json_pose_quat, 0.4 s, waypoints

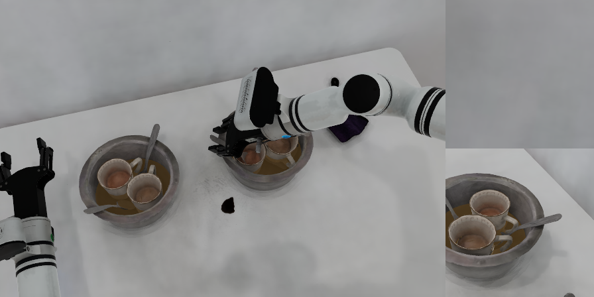R 489 -35 113, 36 58 -73, 90 -41 12, 34. L 533 314 157, 100 5 -2, 5 -98 19, 62. Camera 118 62 801, 45 -13 -88, -27 -96 0
{"right": {"position": [0.489, -0.035, 0.113], "rotation": [0.147, -0.772, -0.521, -0.334], "gripper": 0.034}, "left": {"position": [0.533, 0.314, 0.157], "rotation": [0.051, 0.709, 0.087, 0.698], "gripper": 0.062}}

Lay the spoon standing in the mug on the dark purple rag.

{"right": {"position": [0.489, -0.031, 0.114], "rotation": [0.150, -0.770, -0.521, -0.337], "gripper": 0.000}}
